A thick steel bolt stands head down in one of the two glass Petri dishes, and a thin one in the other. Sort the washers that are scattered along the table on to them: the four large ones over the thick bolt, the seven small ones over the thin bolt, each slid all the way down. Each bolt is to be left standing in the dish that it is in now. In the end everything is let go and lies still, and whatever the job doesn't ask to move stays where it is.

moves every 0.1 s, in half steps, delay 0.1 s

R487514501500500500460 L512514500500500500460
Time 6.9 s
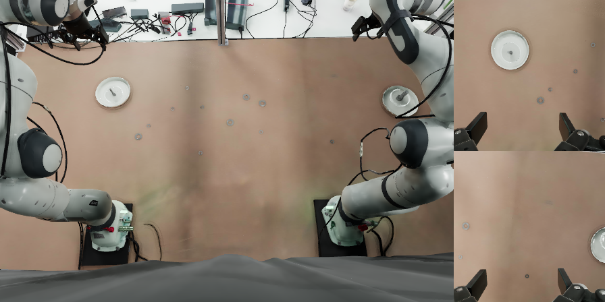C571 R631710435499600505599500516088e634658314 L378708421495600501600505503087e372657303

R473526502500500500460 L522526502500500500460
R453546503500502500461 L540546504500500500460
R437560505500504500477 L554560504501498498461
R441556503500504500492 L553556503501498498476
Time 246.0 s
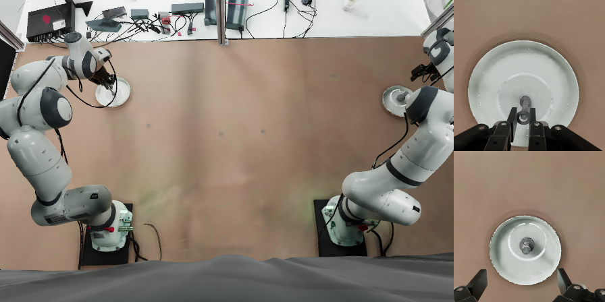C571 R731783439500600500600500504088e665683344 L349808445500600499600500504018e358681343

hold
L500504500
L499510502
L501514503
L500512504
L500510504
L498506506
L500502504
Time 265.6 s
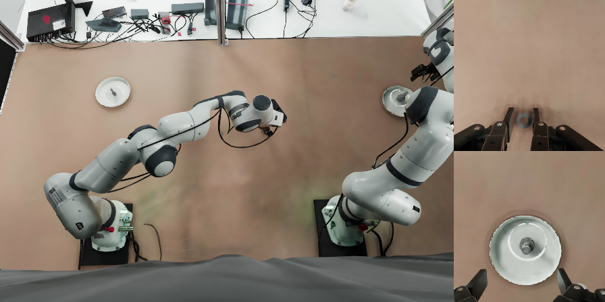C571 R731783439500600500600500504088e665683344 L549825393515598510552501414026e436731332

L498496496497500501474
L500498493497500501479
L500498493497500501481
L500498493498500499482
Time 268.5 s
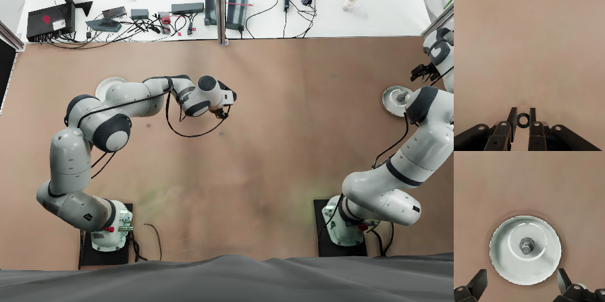C571 R731783439500600500600500504088e665683344 L489814409509599511576500436018e405687338

L429466519506484494490
L421466523506484494490
L438468520508486495490
L435468520508486495490
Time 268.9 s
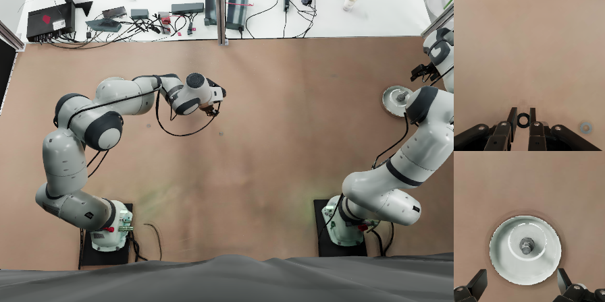C571 R731783439500600500600500504088e665683344 L477813412508599511581500441018e400683338

L432468521508486495490
L424466523508486495490
L439468521508488495490
L434466522508488495490
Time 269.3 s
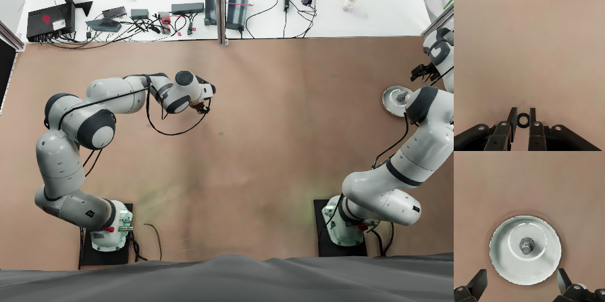C571 R731783439500600500600500504088e665683344 L466812414507599512585500447018e395679336

L433466524508490495490
L423466527508488495490
L438468522508492495490
L434468525508492495490
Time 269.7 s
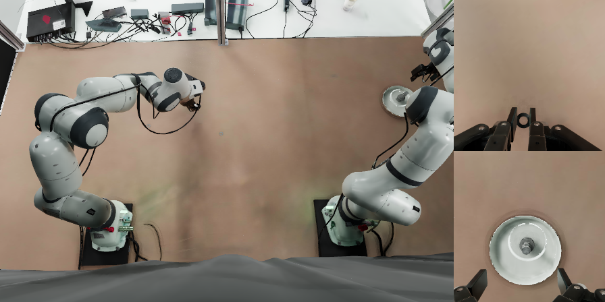C571 R731783439500600500600500504088e665683344 L454812417506599513588500453018e391677335

L432466525508492495490
L423466527508490495490
L439468525508492498490
L434468525508492498490
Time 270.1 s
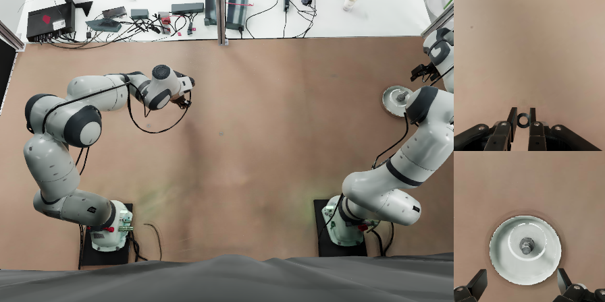C571 R731783439500600500600500504088e665683344 L441811421506599513591500459018e386674335

L433468526508492498490
L425466528509490496490
L439468525509492496490
L433468526509492496490
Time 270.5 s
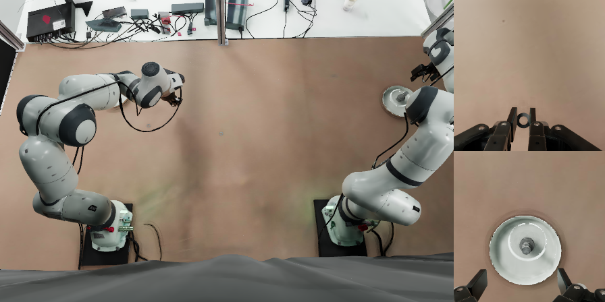C571 R731783439500600500600500504088e665683344 L430810424505599513593500464018e383673334

L431468527509492496490
L424466530508490498490
L438468527508492498490
L435468527508492498490
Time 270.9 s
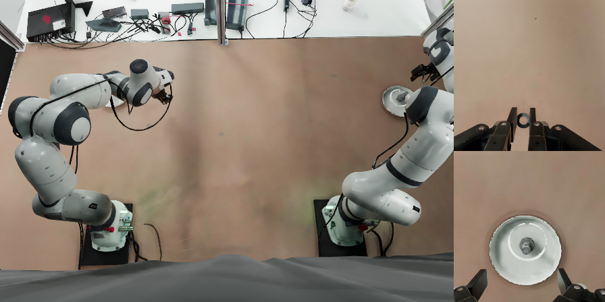C571 R731783439500600500600500504088e665683344 L420809426505599513595500469018e379672333

L432468528508492498490
L421468530508490498490
L436468526508492498490
L432468528510492499490
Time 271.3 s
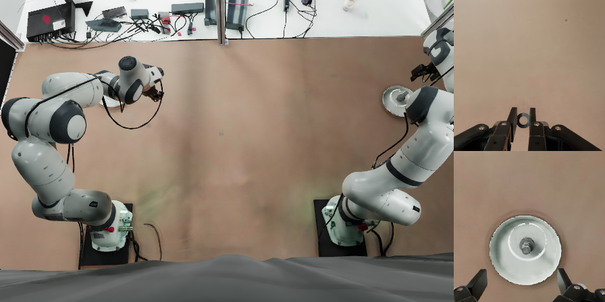C571 R731783439500600500600500504088e665683344 L408808429504599514597499475018e376671333

L430468529509490501490
L423466532509490501490
L440468528507492500490
L434468529507492500490
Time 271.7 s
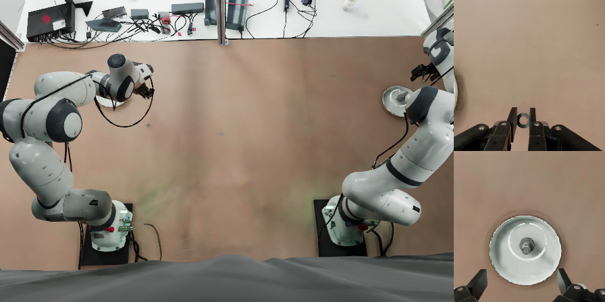C571 R731783439500600500600500504088e665683344 L397808432503599514598500481018e373671333

L430468531507492500490
L420466537507490500490
L435468535507492500490
L431466537507492500490
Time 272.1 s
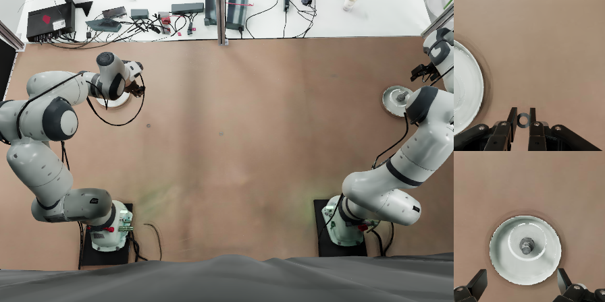C571 R731783439500600500600500504088e665683344 L384807435502599515599499488018e369671332

L430468539506492502490
L421468542506490502490
L436470537506492502490
L432474540504492500490
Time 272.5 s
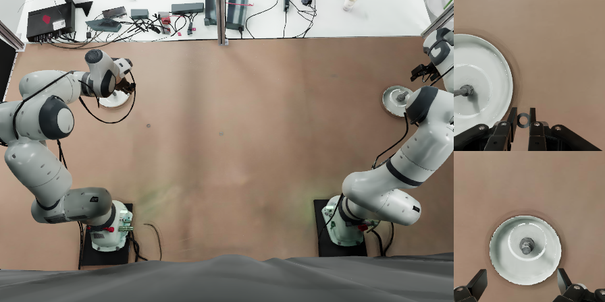C571 R731783439500600500600500504088e665683344 L374805437501599516600500493018e367671332

L428476542504492500490
L421478547504490500490
L434482544506492502490
L440492545504494500490
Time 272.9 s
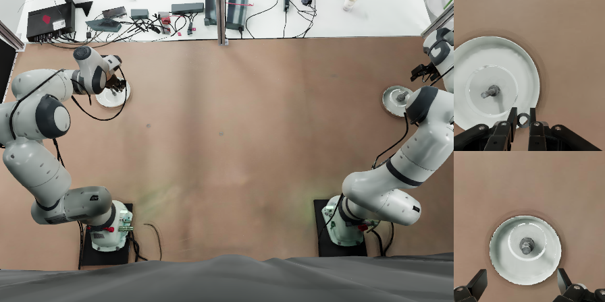C571 R731783439500600500600500504088e665683344 L363803439500599516600500499018e364671332

L450498544504496500490
L455502545
L458502544504498500490
L463502543
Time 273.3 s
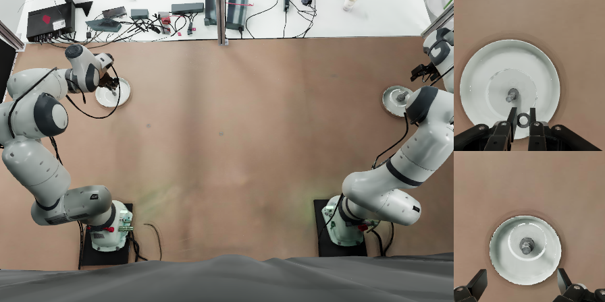C571 R731783439500600500600500504088e665683344 L355803441500599516600500502018e361672333

L475498539504498500490
L484502537
L488504533
L488508533
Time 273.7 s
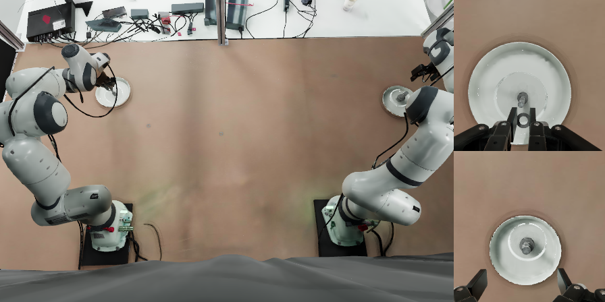C571 R731783439500600500600500504088e665683344 L351805442500599515600500504018e360674335

L488510533506502502490
L487510535506502502490
L489506536506502502490
L491502537509502501490
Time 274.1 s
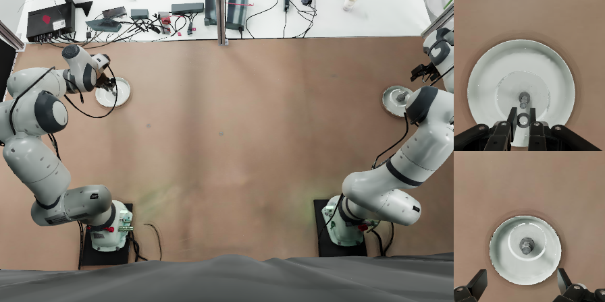C571 R731783439500600500600500504088e665683344 L350807442500599514600500505018e359675336

L494496536509502501490
L494494536509502501490
L495492535509504501490
L495492535509504501490
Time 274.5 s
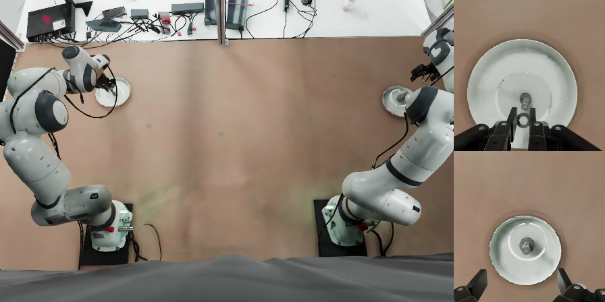C571 R731783439500600500600500504088e665683344 L349808442500599515600500505018e359675337

L496494528506502502490
L499498521
L500500512
L501502506
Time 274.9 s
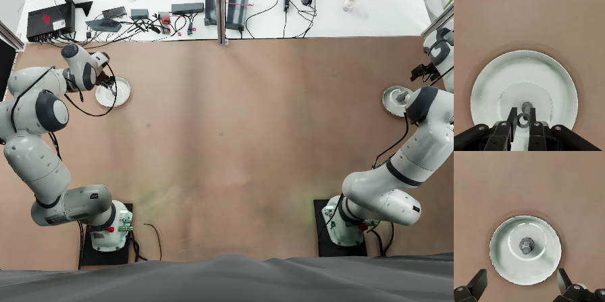C571 R731783439500600500600500504088e665683344 L348807446500598518600500504018e359676338

hold
hold
L502498497
L502498497
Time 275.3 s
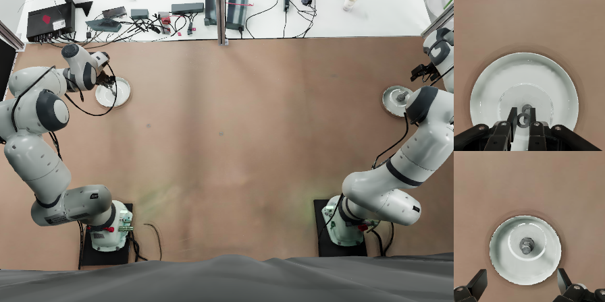C571 R731783439500600500600500504088e665683344 L349807447500598518600500504018e359677338

L502498497
L502498497
L502498497
L502498497
L500498496
L499498497
L498498496
L498498496
L500498496
L503498495
L503498495
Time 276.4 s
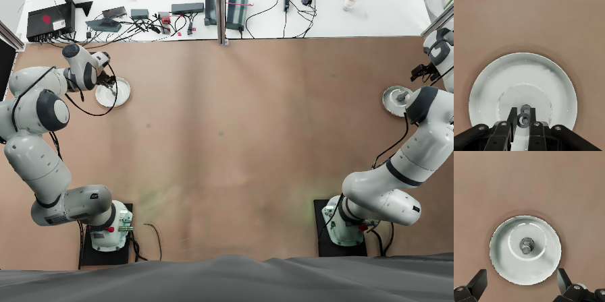C571 R731783439500600500600500504088e665683344 L349807447500598518600500503018e359677338

L503498495
L503498495
L503498495
L502498494
L500498496
L500496496
L499496497
L501494498
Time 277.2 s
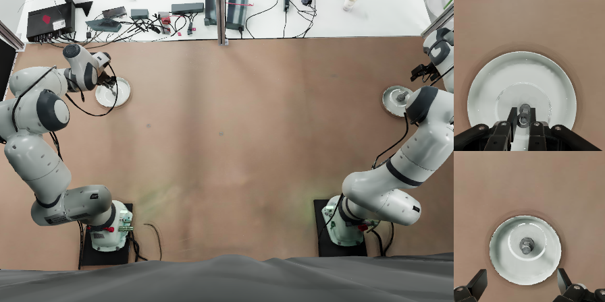C571 R731783439500600500600500504088e665683344 L349807447499598517600500503018e359677338

L501496498
hold
hold
hold
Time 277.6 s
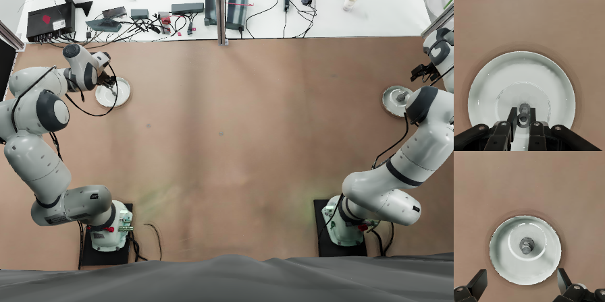C571 R731783439500600500600500504088e665683344 L350807446499598518600500504018e359676338

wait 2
L498506503
L497512505
L496518507
L496516507
L496516507
L496514510
L496514510
L496514510
L496514510
L496514510
L496512510
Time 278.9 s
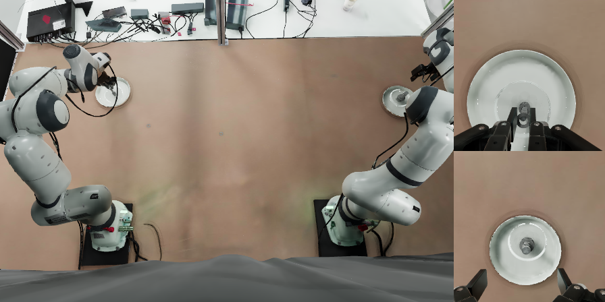C571 R731783439500600500600500504088e665683344 L350808446499598518600500503018e359676338

L496508510
L497506508
L499500509
L498498506
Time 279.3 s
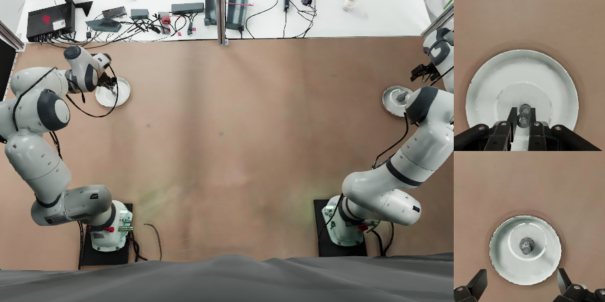C571 R731783439500600500600500504088e665683344 L349809446499598518600500504018e359677339

L501496503
hold
hold
L500500496
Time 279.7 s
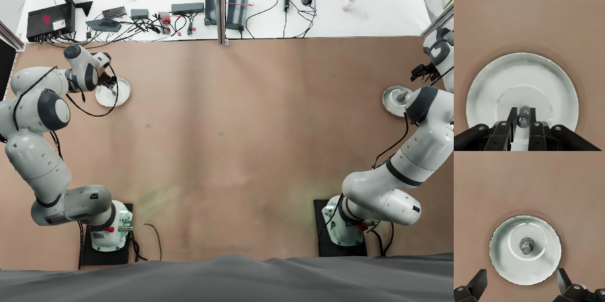C571 R731783439500600500600500504088e665683344 L349809447499598518600500504018e359678339

L500500496
L500500496
L500500496
L500500496
L500500496
L500498496
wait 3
L500502496
L500508493
L500514493
L500520493
L500526496
L500530500
